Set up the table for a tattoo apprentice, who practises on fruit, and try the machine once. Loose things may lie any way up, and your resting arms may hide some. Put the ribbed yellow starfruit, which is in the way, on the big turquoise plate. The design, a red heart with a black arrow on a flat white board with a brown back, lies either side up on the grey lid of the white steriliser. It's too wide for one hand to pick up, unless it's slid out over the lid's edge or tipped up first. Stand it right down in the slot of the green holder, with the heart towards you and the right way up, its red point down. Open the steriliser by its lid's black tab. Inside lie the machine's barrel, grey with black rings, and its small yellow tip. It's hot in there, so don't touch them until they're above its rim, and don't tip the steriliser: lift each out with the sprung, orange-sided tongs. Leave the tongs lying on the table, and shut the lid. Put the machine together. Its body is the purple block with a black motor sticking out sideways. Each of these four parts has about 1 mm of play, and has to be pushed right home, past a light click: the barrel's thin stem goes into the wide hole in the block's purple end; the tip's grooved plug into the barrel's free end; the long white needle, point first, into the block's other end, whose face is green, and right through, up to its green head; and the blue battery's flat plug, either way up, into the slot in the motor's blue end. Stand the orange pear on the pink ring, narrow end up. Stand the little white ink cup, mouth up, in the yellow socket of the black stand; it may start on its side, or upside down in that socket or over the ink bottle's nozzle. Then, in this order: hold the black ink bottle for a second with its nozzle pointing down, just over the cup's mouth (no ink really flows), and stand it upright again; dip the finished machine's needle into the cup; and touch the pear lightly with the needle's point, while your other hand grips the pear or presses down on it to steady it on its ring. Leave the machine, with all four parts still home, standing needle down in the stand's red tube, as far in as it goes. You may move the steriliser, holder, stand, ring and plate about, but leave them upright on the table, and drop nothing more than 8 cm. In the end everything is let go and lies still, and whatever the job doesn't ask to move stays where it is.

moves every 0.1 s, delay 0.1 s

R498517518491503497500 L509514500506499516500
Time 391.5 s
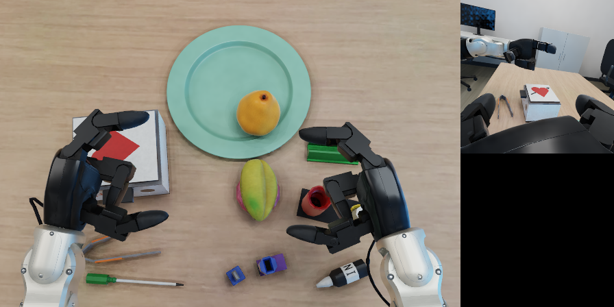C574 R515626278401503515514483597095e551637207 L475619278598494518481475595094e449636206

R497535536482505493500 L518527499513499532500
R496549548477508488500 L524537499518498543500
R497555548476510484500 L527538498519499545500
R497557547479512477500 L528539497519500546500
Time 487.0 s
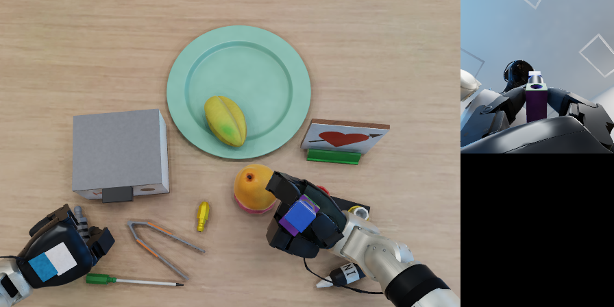C574 R516626268481403484428502570023e560631227 L439678265492585551598498518021e426614222

L499499501500500500488
L499494501
L499488501
L501478501
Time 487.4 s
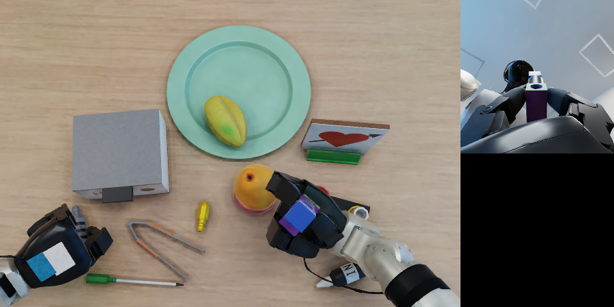C574 R516626268481403484428502570023e560631227 L438678265492585551598499518021e426614222

L503472501
L504479501
L506491501
L504498501
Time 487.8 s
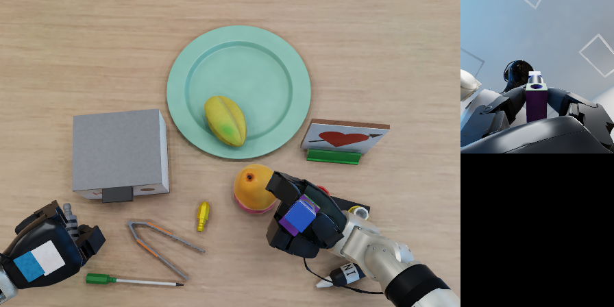C574 R516626268481403484428502570023e560631227 L438670265491585551598499517021e423606220

hold
hold
L499499502
hold
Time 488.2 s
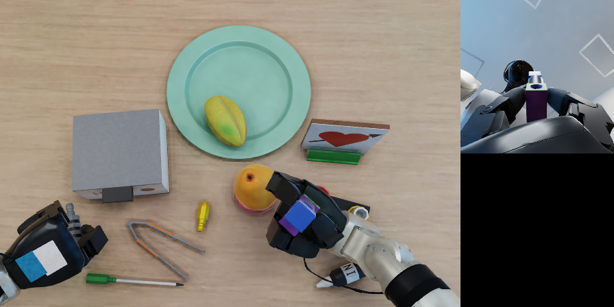C574 R516626268481403484428502570023e560631227 L439670265492586551598499518021e423606220

hold
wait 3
L517481496500507493490
L533463493501513485490
L549452490501519479490
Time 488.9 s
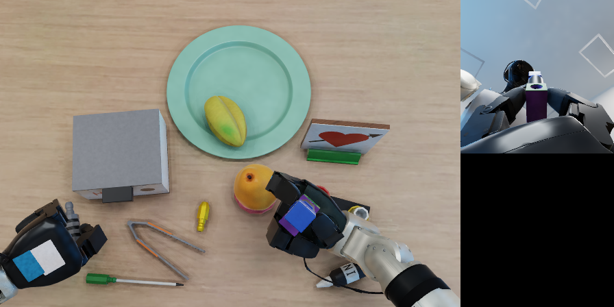C574 R516626268481403484428502570023e560631227 L439668265493585551599498517021e422605220

L555453489501521477490
L558455488502524478490
L560457488503526479490
L562461486504528481490
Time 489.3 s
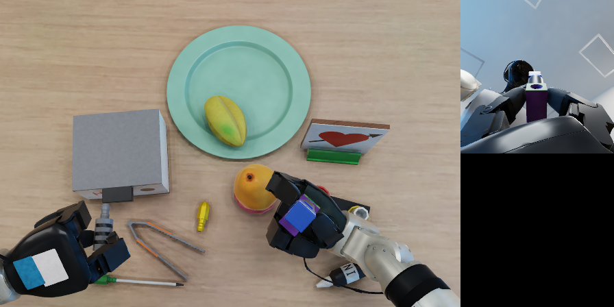C574 R516626268481403484428502570023e560631227 L458649261531581549595470490021e421596220

L562464484505529483490
L564468484507530484490
L565470484508530484490
L566481483510530488490
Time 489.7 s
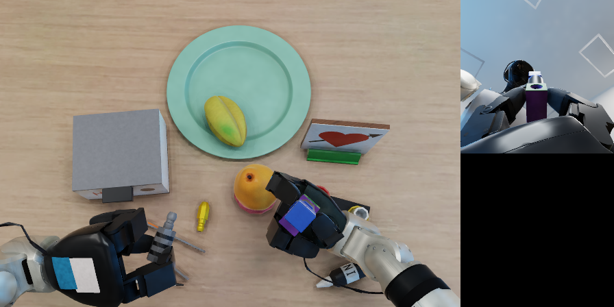C574 R516626268481403484428502570023e560631227 L480637256563568538577453457021e423599225

L566491483512529491490
L554496491510522495490
L540498500508514498490e524525524
L520500502504507501490e514514512
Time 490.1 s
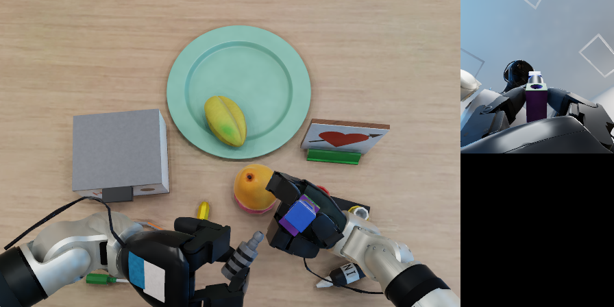C574 R516626268481403484428502570023e560631227 L500632251580555524554451432021e429609234

L509499502502503501490
L502498501
L503497500
L503496500
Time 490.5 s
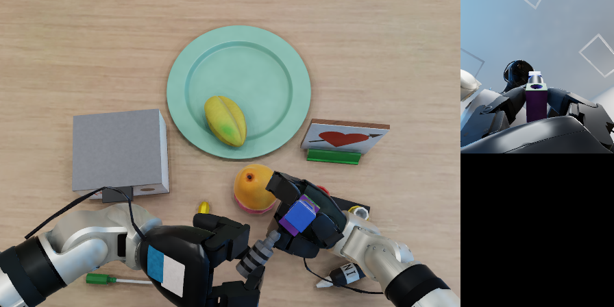C574 R516626268481403484428502570023e560631227 L504633252580556521552453428021e432613236

L503496499
L502497499
L502498499
hold
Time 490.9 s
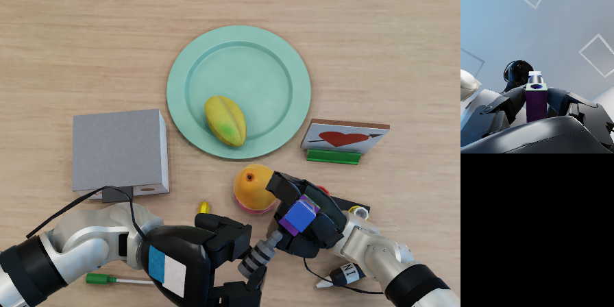C574 R516626268481403484428503570023e560631227 L505632251581555521551453428021e433613237

hold
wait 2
L502500502
L504500504500502501490
L503500504
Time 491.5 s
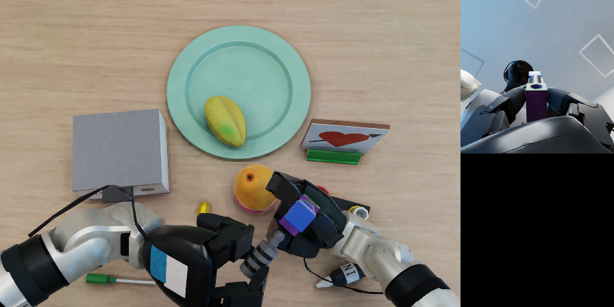C574 R516626268481403484428503570023e560631227 L505632251581555521550453427021e433613237

L502501504
L503500504
L504499505
L504499505
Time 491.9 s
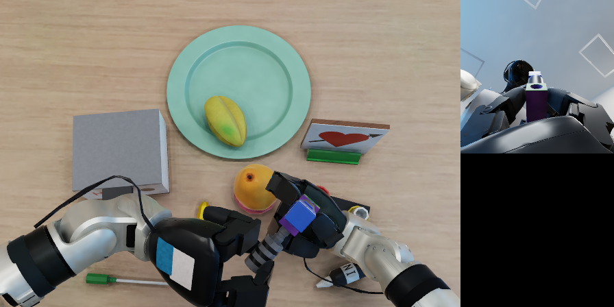C574 R516626268481403484428503570023e560631227 L507631253581555520549455426021e435613239

L504499506
L504499506
L504498506
L504497506
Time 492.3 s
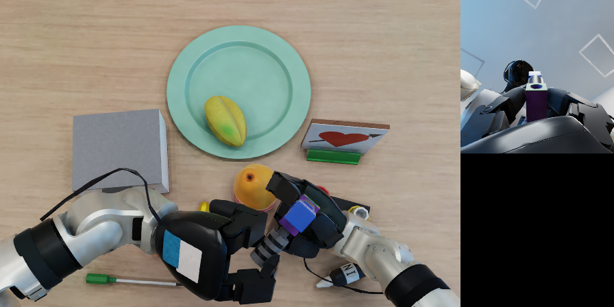C574 R516626268481403484428502570023e560631227 L508631255581556519549455426021e436613241

L504497506
L505497506
L505497506
L504498506
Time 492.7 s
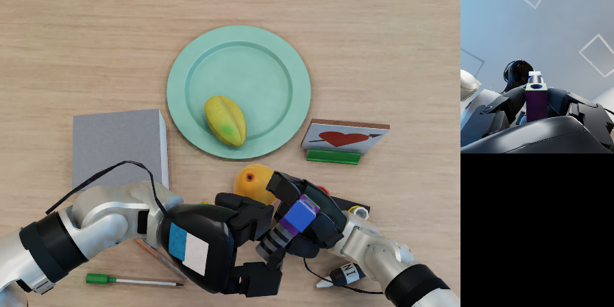C574 R516626268481403484428502570023e560631227 L510631256581556520550455426021e437613242

L503498505
R498501499 L502498504
R498501499 L502497504
R498501499 L502497504
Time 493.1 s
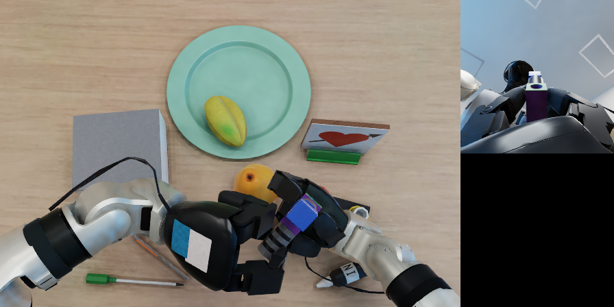C574 R516626268481403484429502570023e560631227 L510631257580557518549454426021e438613243

R498500499 L502497504
L502497504
L501497504
L501497504
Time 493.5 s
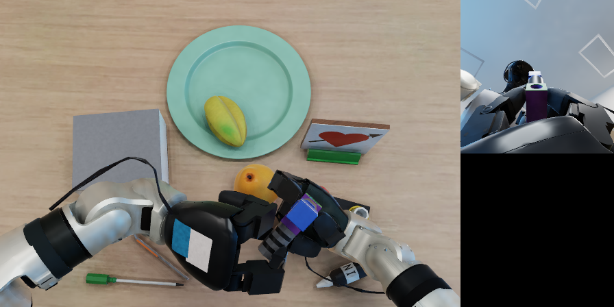C574 R516626268481403484429503570023e560631227 L511631257580557518549454426021e438613243

L501497504
L501497504
L501497503501498498525
L500498502501498499525
L500498501501498498519
L498501497499501500513
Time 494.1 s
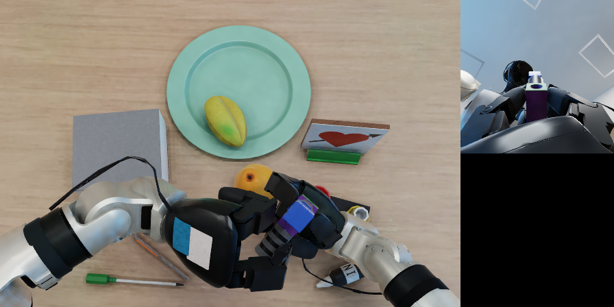C574 R515626268482403485428503569023e560631227 L511630258581555521550454426029e438613243

L485495493499501501509
L472488488499501501507
R505500498510512498490 L466486490495497507506
R508500494520523496490 L468488496490494514506
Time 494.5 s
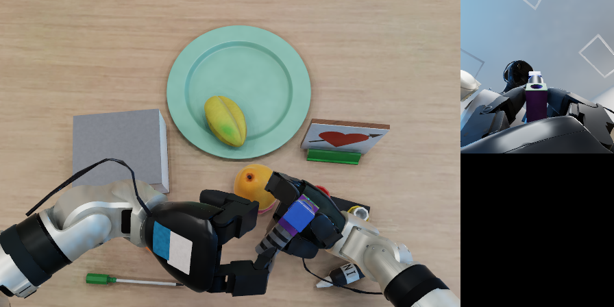C574 R516626267481403484429502571023e560632226 L505627257579557522552456427035e434610241

R510499492528531495490 L473509508483488524506
R509497492530532495490 L476529517479484530505
R509498492530533495490 L478551521477481532500
R509498491530533495490 L477563522477481533500
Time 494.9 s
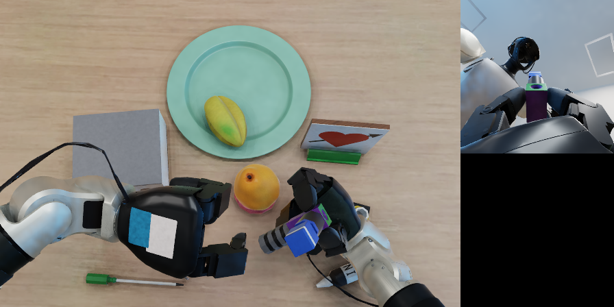C574 R519626265466412466457483588023e558634221 L496631262556580523574464444035e430603240

R510499491530533494490 L479569519480483531500
R510500490529533493490 L478570518482484529500
R510501490529533493490 L479571516484485526496
R509501490529532493490 L479572516485486524500
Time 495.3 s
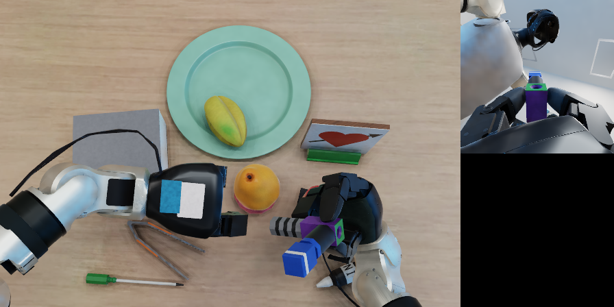C574 R523624261444429456491453588023e554636217 L492654270521597511593484467035e437608245

R505502494519521495490 L482548510491491516500
R502502497508510497490 L483523504496496510500
R499502498 L489506500499499504500
R498501499 L494503498
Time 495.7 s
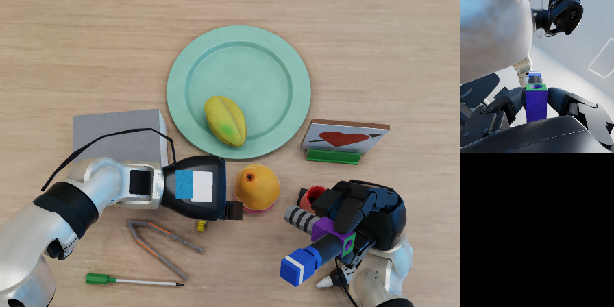C574 R526624259430442458507436577023e552637217 L489669273503600503597497477035e445613248

R498501499 L496502499
R498501499 L496501498
R498501499 L497501498
hold
